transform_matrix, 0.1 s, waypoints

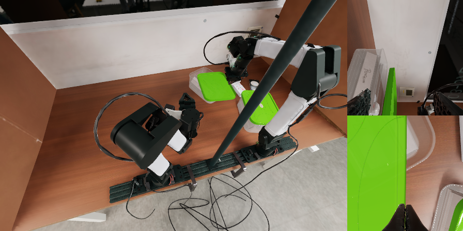R 353 -230 165, 26 -7 -96, -17 -99 2, 1. L 270 58 184, 98 -21 -2, 2 0 100, 55. Camera -168 234 667, 59 -16 -79, -26 -96 0
right matrix: 0.953 -0.165 0.255 0.353 -0.153 -0.986 -0.067 -0.230 0.263 0.025 -0.964 0.165; gripper: 0.001
left matrix: 0.212 0.022 0.977 0.270 0.977 0.000 -0.212 0.058 -0.005 1.000 -0.022 0.184; gripper: 0.055

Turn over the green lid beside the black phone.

right matrix: 0.926 -0.198 0.323 0.382 -0.188 -0.980 -0.061 -0.174 0.329 -0.005 -0.944 0.187; gripper: 0.000
left matrix: 0.218 0.018 0.976 0.276 0.976 -0.013 -0.218 0.059 0.008 1.000 -0.020 0.180; gripper: 0.056
